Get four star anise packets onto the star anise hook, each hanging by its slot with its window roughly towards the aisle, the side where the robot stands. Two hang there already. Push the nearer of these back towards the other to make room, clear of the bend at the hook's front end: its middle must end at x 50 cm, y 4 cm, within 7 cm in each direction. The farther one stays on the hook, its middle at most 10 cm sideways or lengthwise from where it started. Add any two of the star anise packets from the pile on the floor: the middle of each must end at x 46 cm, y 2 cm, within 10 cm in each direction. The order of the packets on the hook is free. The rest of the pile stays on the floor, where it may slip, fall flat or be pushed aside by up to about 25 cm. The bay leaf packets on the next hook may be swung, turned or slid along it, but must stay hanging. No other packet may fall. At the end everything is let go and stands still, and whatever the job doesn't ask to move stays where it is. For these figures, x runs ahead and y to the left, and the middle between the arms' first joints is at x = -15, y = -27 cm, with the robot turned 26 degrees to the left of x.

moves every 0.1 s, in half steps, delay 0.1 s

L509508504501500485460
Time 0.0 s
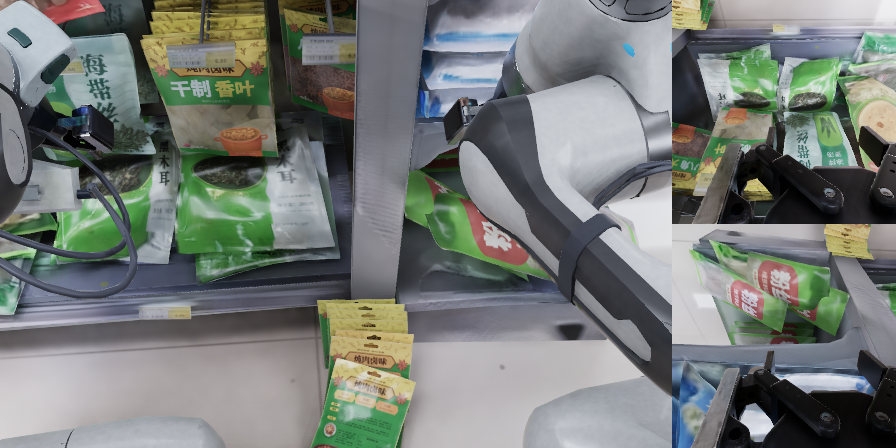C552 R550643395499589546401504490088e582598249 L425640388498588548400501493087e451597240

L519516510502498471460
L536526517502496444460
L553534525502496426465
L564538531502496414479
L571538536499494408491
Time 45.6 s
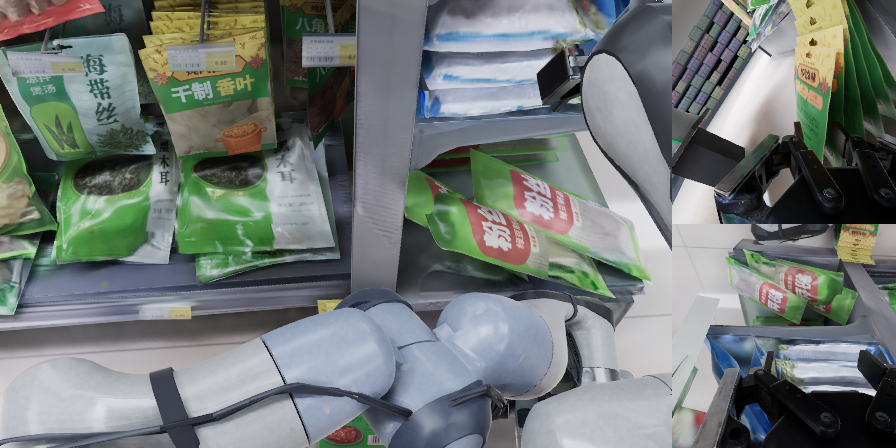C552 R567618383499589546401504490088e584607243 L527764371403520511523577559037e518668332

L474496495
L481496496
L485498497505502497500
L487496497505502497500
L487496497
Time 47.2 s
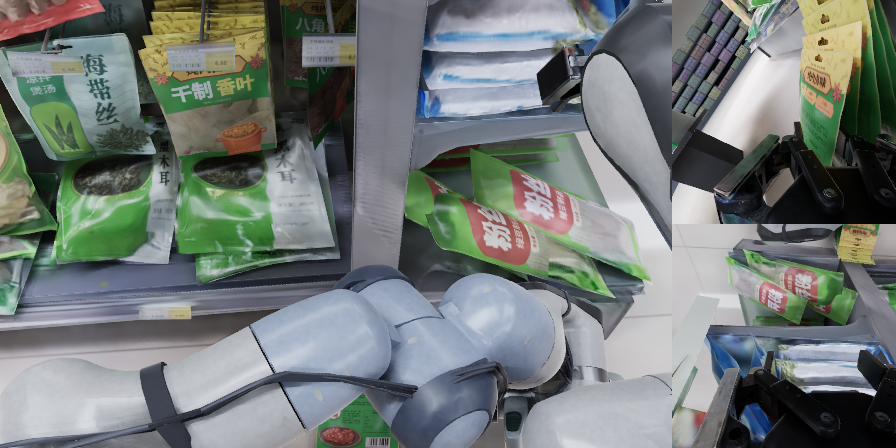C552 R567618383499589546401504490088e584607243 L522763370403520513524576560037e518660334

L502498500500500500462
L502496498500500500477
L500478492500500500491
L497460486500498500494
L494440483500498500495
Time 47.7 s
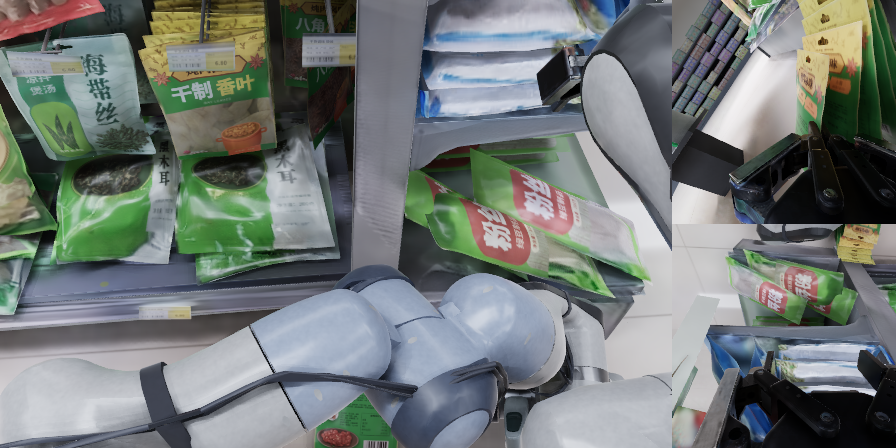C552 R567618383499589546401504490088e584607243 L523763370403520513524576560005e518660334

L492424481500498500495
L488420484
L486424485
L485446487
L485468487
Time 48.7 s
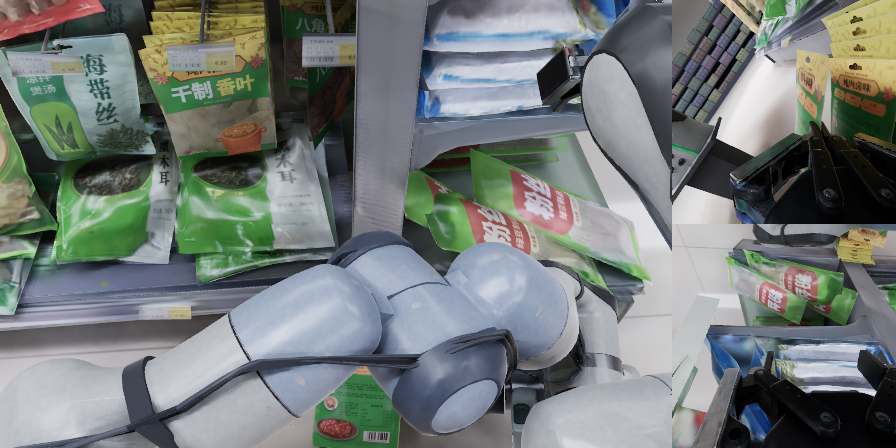C552 R567618383499589546401504490088e584607243 L522749368403520514524576561004e518646335

L498496492
L499496494
L501498496
hold
hold
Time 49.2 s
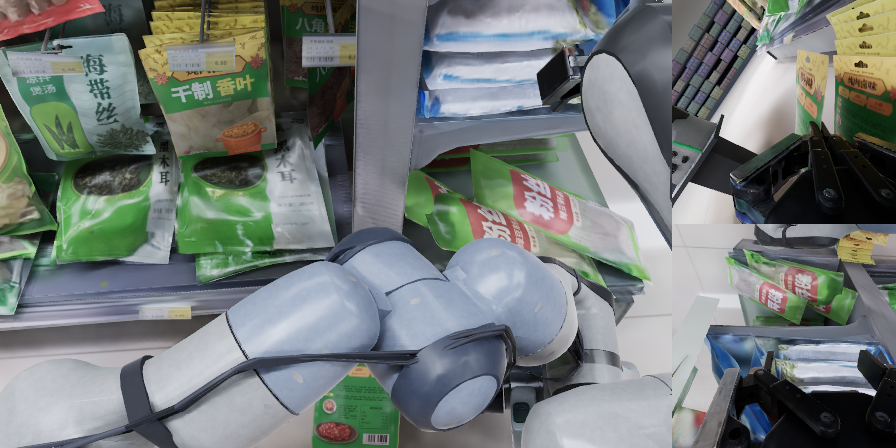C552 R567618383499589546401504490088e584607243 L522749367403521512524576561004e518645335

hold
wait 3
L501478485507490492496
L500454471515480484496
L494414452525464472496
L486380437533452464496
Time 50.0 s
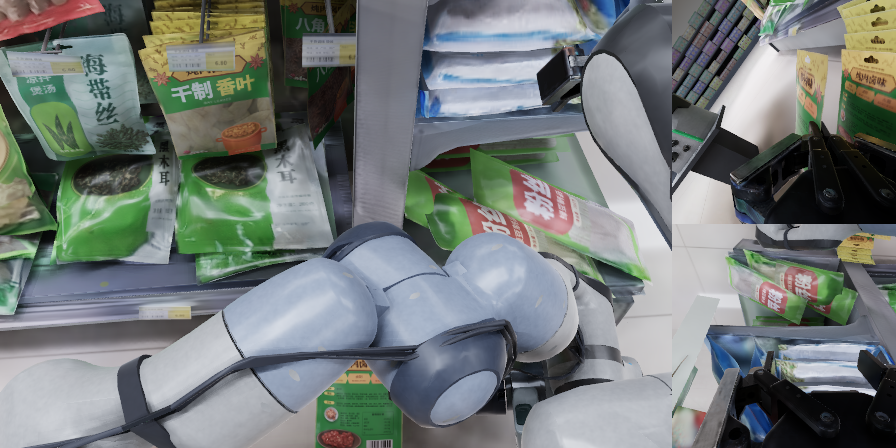C552 R567618383499589546401504490088e584607243 L522747364403524506522572566004e516639336

L472354426539440461496
L458344419543432460496
L443350416543426464496
L432364412545424470496
L428384415544422474496
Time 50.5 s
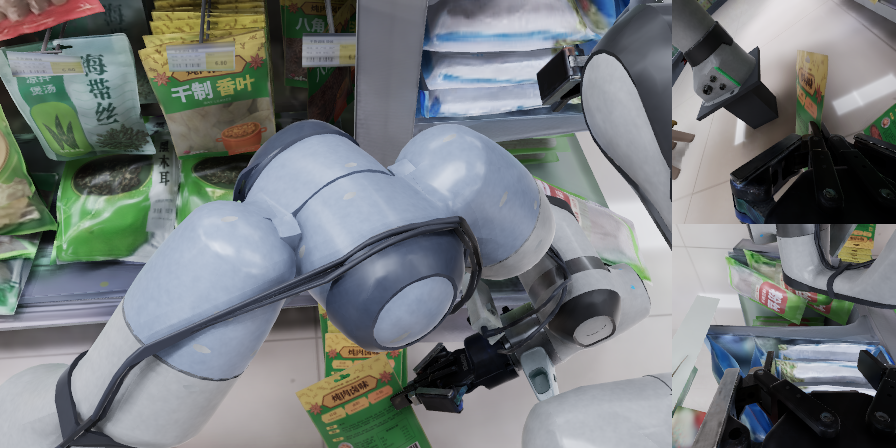C552 R567618383499589546401504490088e584607243 L520723349416548475502548587004e500607335

L429398417542420477496
L433414427539418479496
L437422436535416482496
L440432452532412485496
L445438463528410486496
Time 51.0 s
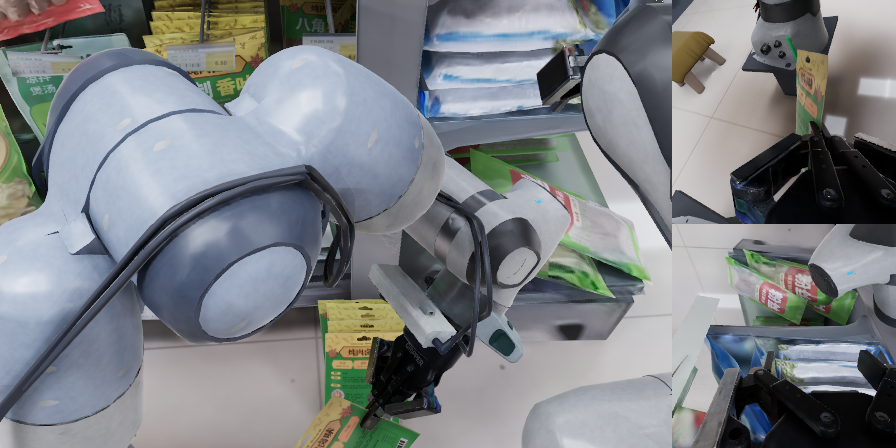C552 R567618383499589546401504490088e584607243 L508706334444565449456528585004e473580322

L450446478523410485496
L455450489519408486496
L457450507512408487496
L460448521505408487496
L462444541497408486496
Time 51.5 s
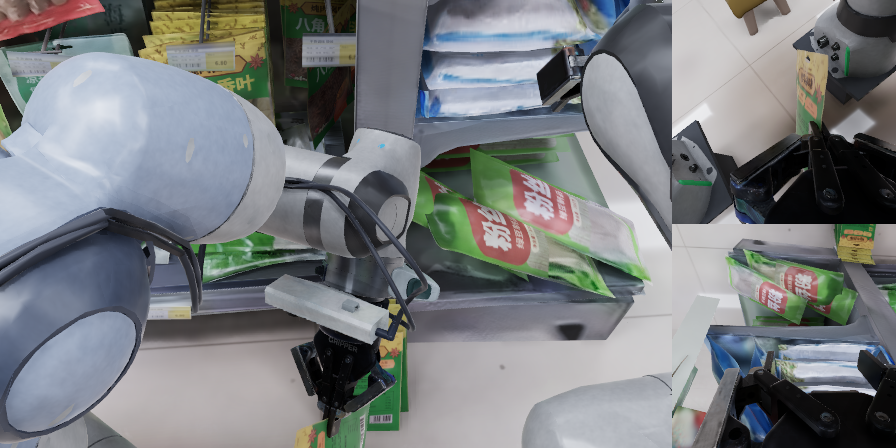C552 R567618383499589546401504490088e584607243 L498697329484573433414523546004e450572303

L463440557491408486496
L460436572485408487496e449504462
L458428581479410486496e461504480
L456424589472412486496
L453424596470414486496
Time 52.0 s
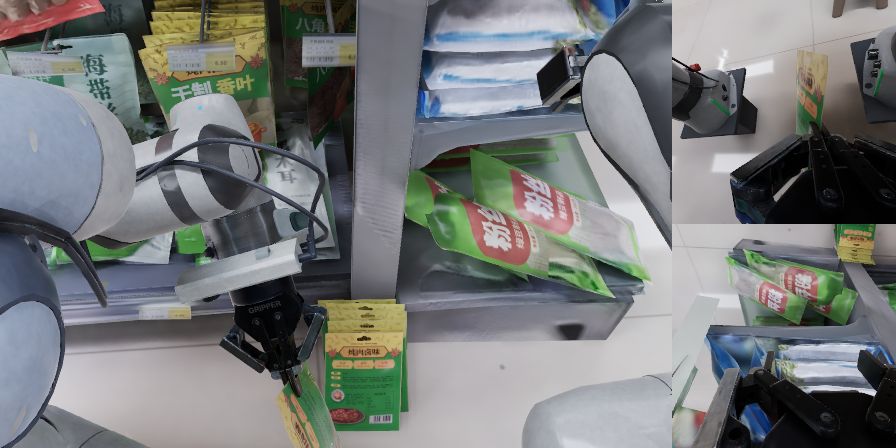C552 R567618383499589546401504490088e584607243 L488690339533566433406530484004e440572294

L451424603468414486496
L448424611469414488496
L446426620467414489496
L445430624467416489496
L444434627467416489496
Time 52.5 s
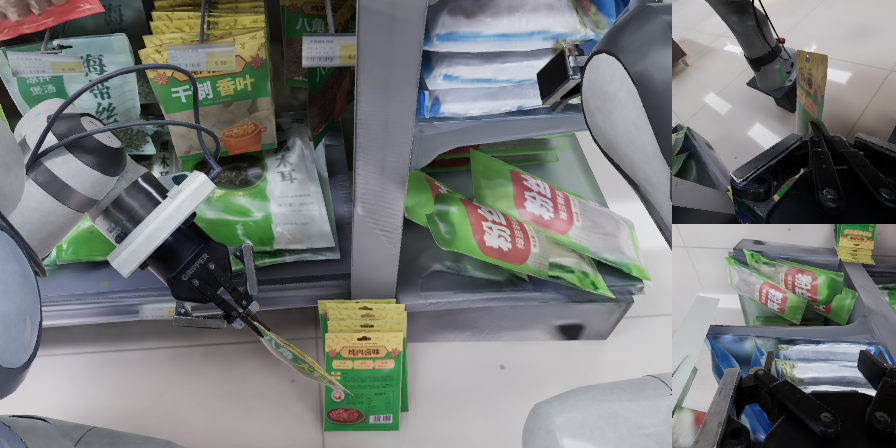C552 R567618383499589546401504490088e584607243 L479680355573550454436527428004e436572292

L442438629465418489496
L445442633465418491496
L448444636465418491496
L454448637466420493496
L460448629468422493496
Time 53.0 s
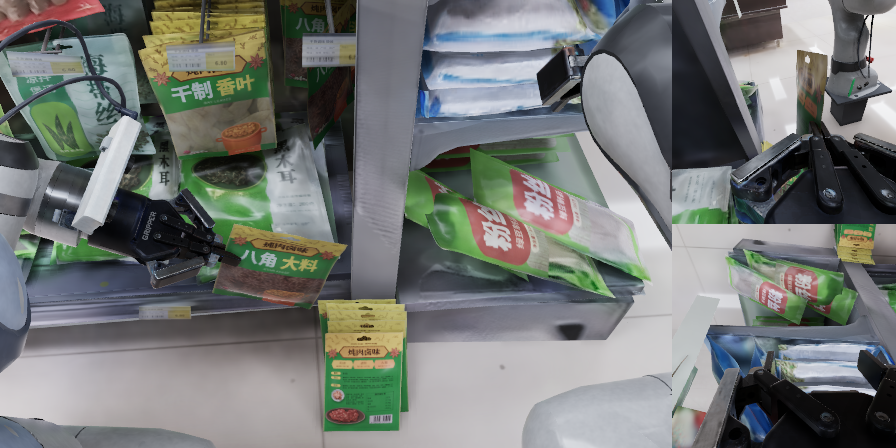C552 R567618383499589546401504490088e584607243 L472671374592538489484510402004e435572290

L472448617470428494496
L483448602472432496496
L494448585475440497496
L502450573479444498496
L505454560484450499496
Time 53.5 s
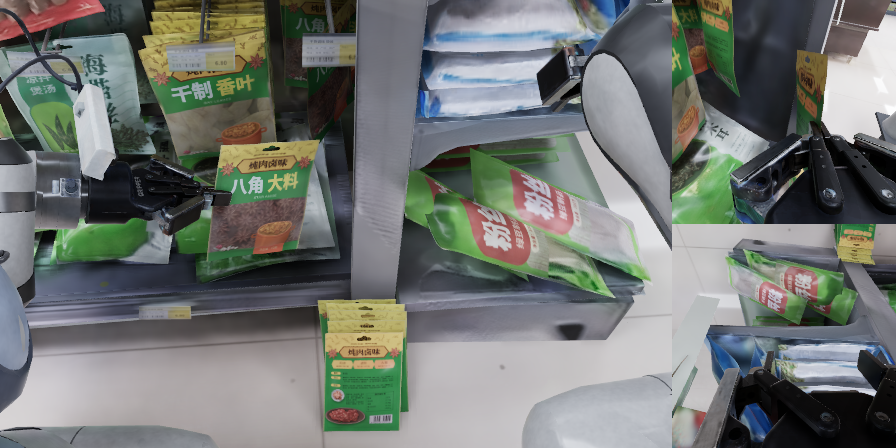C552 R567618383499589546401504490088e584607243 L468667397589537528536483408004e437573284

L507458552486454501496
L515460550492470500496
L522462553500482500496
L529462559504494501496
L537464566507498503496
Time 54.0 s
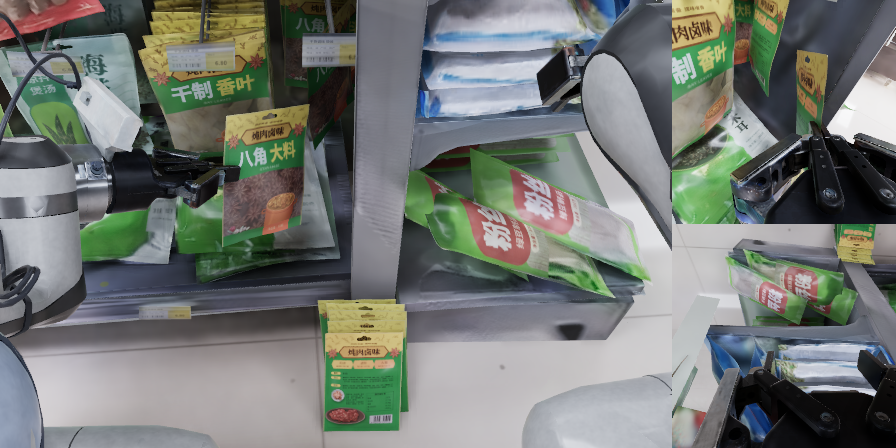C552 R567618383499589546401504490088e584607243 L470664404580540545557473422004e439575277

L544464570505502503496
L545464576505504503496
L545466576505506503496
L543468575505506503496
L540466571505504503496
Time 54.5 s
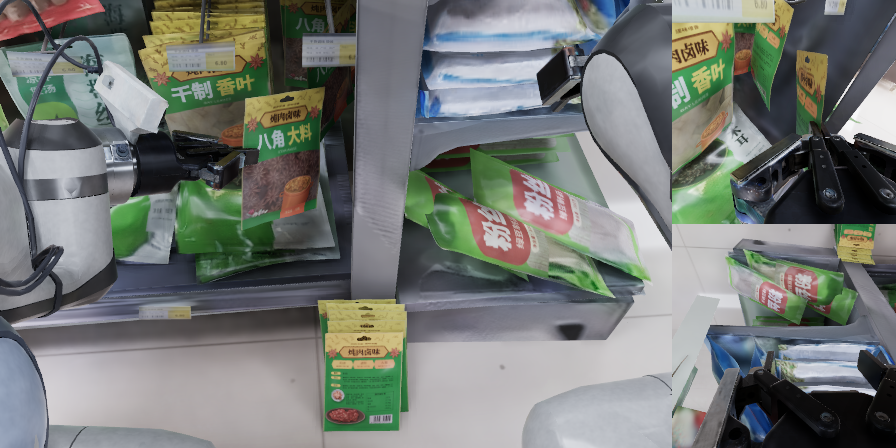C552 R567618383499589546401504490088e584607243 L477662410579540546558474423004e440574279

L539462565504504501496
L537456559504504501496
L537452556506504501496
L536450552507504503496
L537448549507504503496
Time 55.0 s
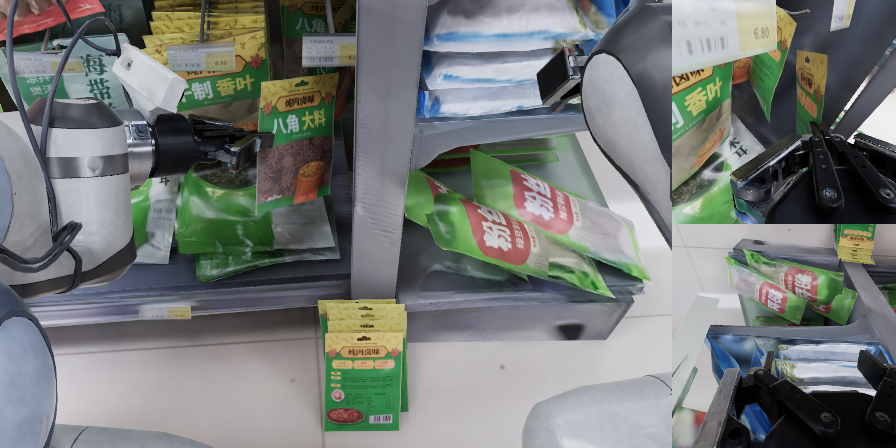C552 R567618383499589546401504490088e584607243 L481660414579540546558473423004e440573283

L535452539506504501496
L535454529506504501496
L534460525508504500496
L534460525508504500496
L535458529510504498496
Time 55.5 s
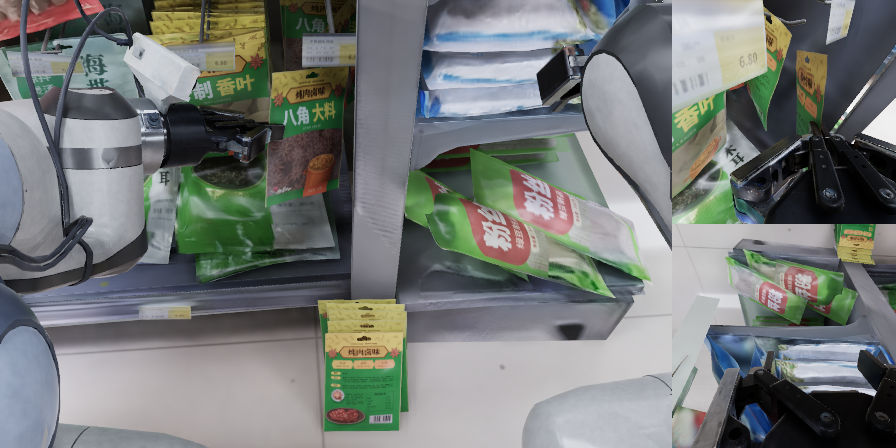C552 R567618383499589546401504490088e584607243 L485658416579541546558473423004e440573283

L535456531512504497496
L534456534512504497496
L533456538512504499496
L529458541512504499496
L526460544513504501496
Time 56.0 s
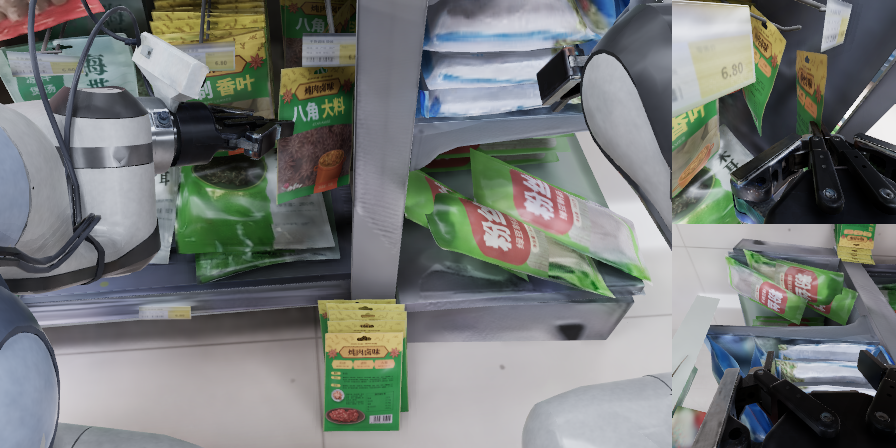C552 R567618383499589546401504490088e584607243 L488657416580539546558471424004e440573283

L524462544513504501496
L524466544513506501496
L521468540513506501496
L521470539511506502496
L521472539511506502496
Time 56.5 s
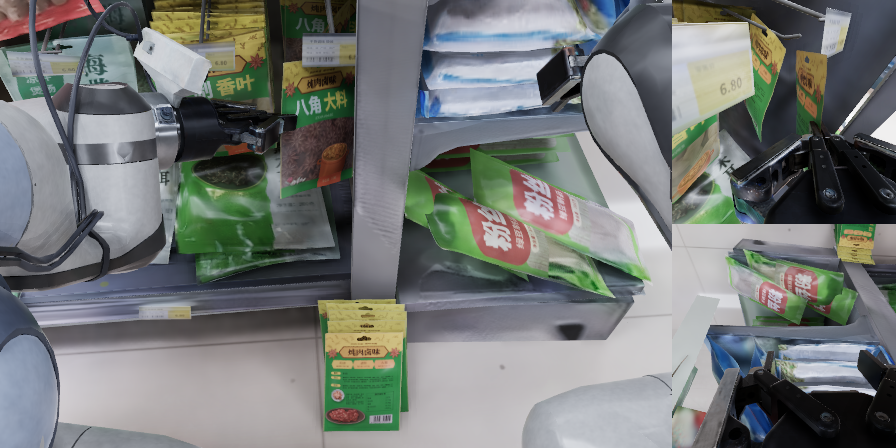C552 R567618383499589546401504490088e584607243 L489655417580537547559472424004e440573284

L521472539511506504496
L521472539511506504496
L518474535511506502496
L511480530507504503496
L504486520
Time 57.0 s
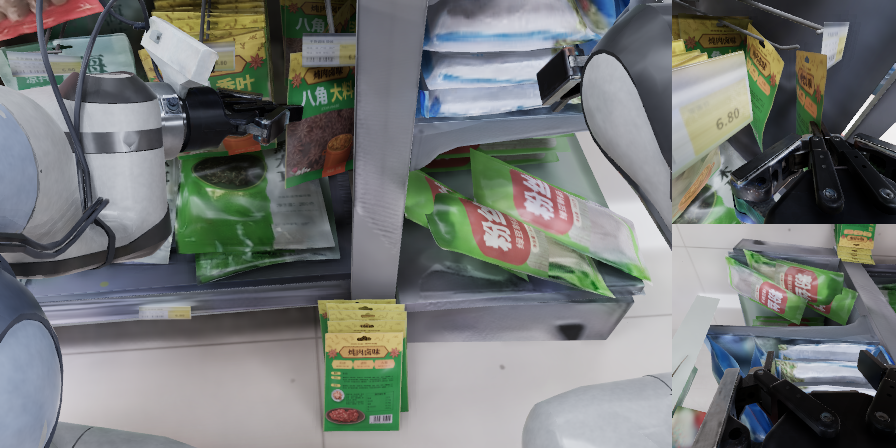C552 R567618383499589546401504490088e584607243 L491653420580537547557475422004e440573286

L500492508
L498496498
L498498492
L498498490
L498498492
L498498492
L498498492
L498498492
L498498492
L498498492
L498498492
L498498492
L498500492
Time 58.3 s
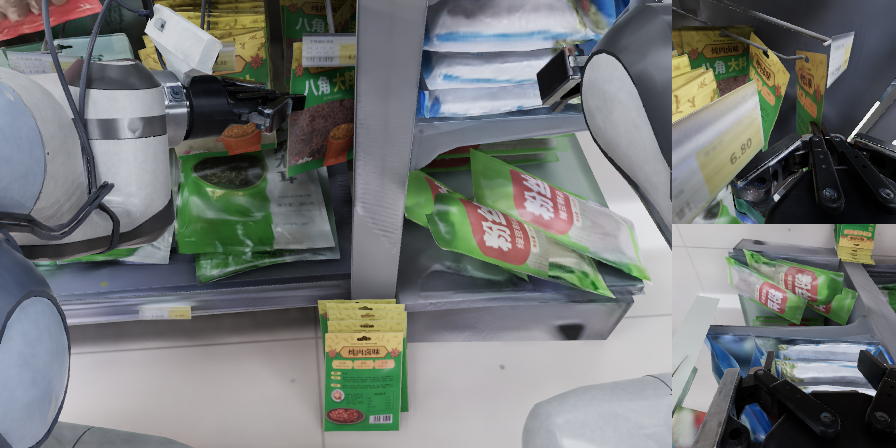C552 R567618383499589546401504490088e584607243 L491652423580536547557476421004e441572288

L499500494
L497500497
hold
hold
hold
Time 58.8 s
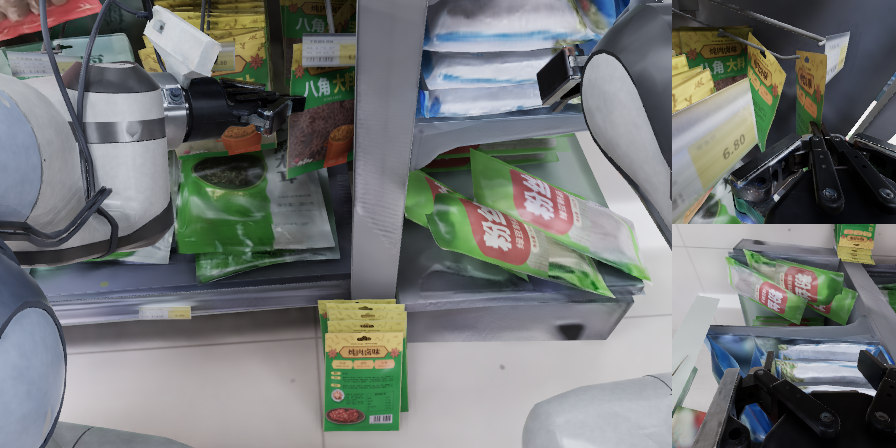C552 R567618383499589546401504490088e584607243 L491651422581536547557476421004e441572287

hold
L497502507500498500496
L498502511
L497502515500494500496
L498502517500492500496
L500502518500492500496
L504502520500490500496
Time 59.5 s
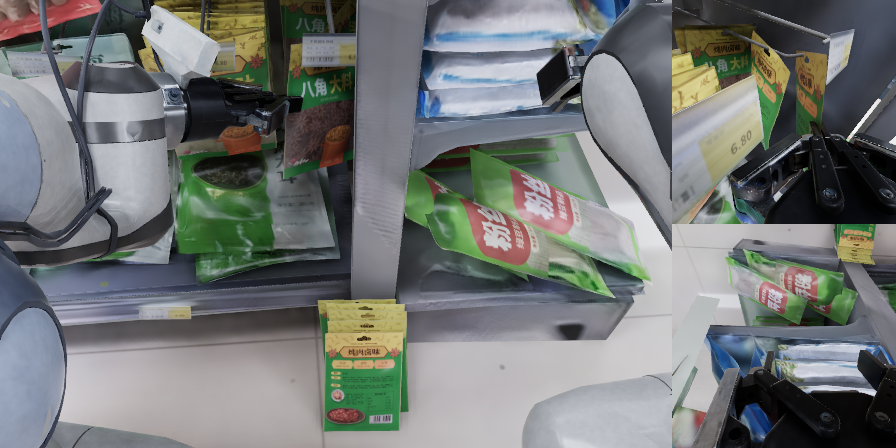C552 R567618383499589546401504490088e584607243 L490652422580537548558477422004e441572287

L505504522500490500496
L505504522500488498496
L505504522500488498496
L505504522500488498496
L508504519500488498496
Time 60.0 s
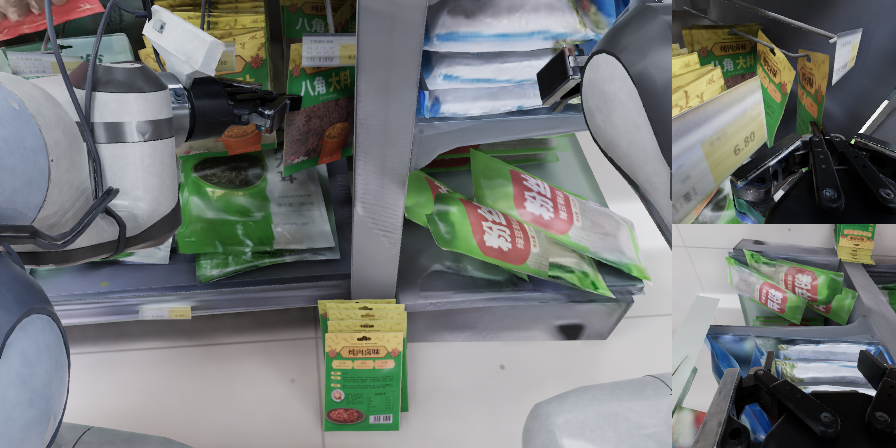C552 R567618383499589546401504490088e584607243 L490653424577539551561478424004e441572287

L512504518500488498496
L512506520500486500496
L514506519500484500496
L517508521502482500496
L517508521506480501496
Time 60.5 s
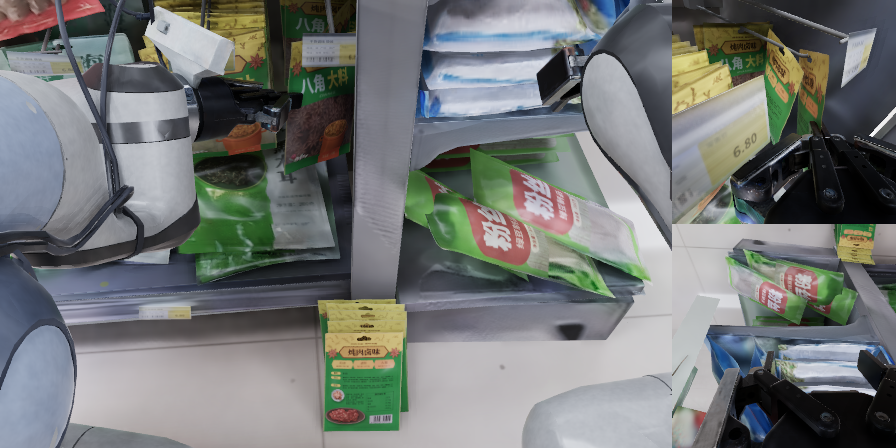C552 R567618383499589546401504490088e584607243 L490653426572540556567479429004e442572287

L517510521508482500496
L514512519513486501496
L513516522515488501496
L511518524516490501496
L512518528516490499496
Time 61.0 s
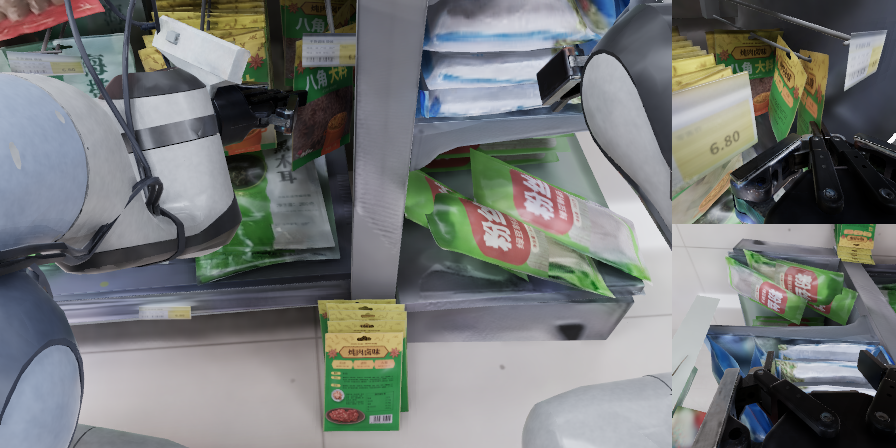C552 R567618383499589546401504490088e584607243 L492654428566537565574484434004e443572287

L511518532516490499496
L512518534514490499496
L512516536516490499496
L510516539516492499496
L510516539516492499496
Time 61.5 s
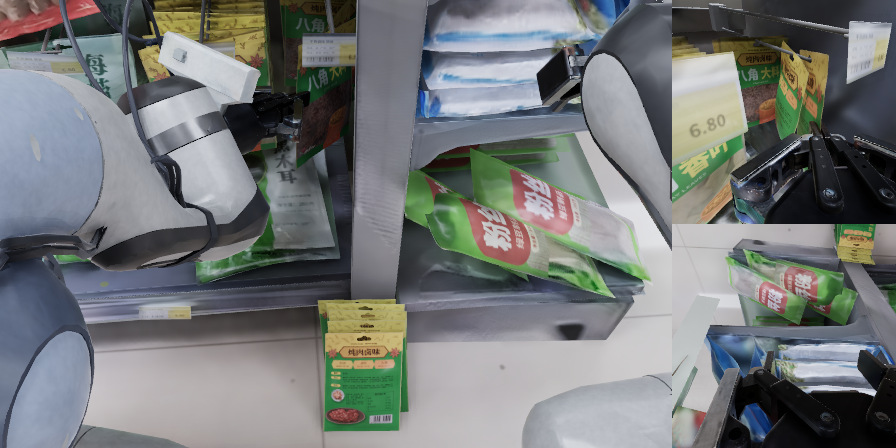C552 R567618383499589546401504490088e584607243 L492655429563531572577490437004e444572289

L509516541518494498496
L507514543518492498496
L507514543518492496496
L507514543518492496496
L508512537514494497496
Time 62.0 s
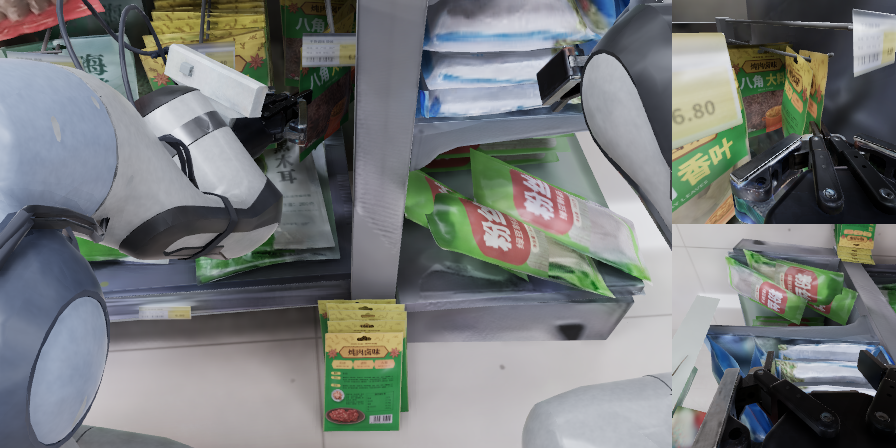C552 R567618383499589546401504490088e584607243 L493657433560523577579496439004e445571293

L507510531508496498496
L504506528506496499496
L504504526504496499496
L504502526504496499496
L505502525504496499496
